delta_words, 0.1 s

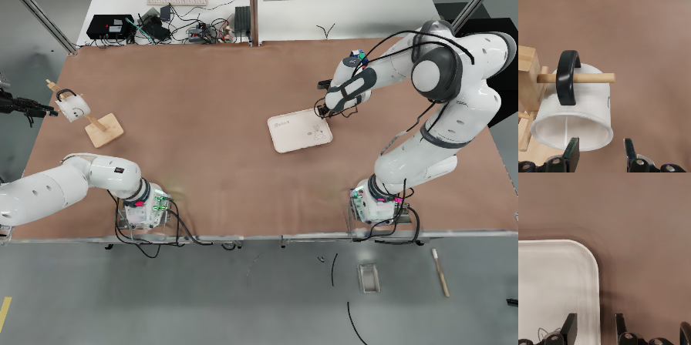R 335 1019 714, -2 100 -1, 97 3 23, 36. L -835 746 557, 52 80 30, 74 -24 -62, 41. Camera 1061, -2 93 36, 100 2 0

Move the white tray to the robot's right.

R right 1 down 20 tipright 1 close 1 L right 1 up 3 near 5 tipaway 0
